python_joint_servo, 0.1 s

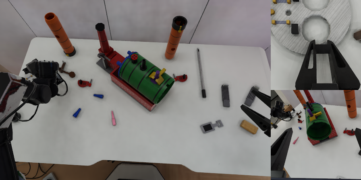R joints -24 94 -20 -55 69 8, 315 -301 280, 70 71 -10, 62 -67 -41, 97. L joints 1 139 -62 -24 28 -32, 475 410 30, 53 47 -71, 66 -75 0, 20. Camera 146 11 729, 39 1 -92, 4 -100 0
right.servo_j([-0.412, 1.645, -0.356, -0.962, 1.198, 0.144])
right.gripper.move(0.097)
left.servo_j([0.009, 2.432, -1.081, -0.426, 0.481, -0.559])
left.gripper.move(0.020)

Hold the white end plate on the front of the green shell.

left.gripper.move(0.000)
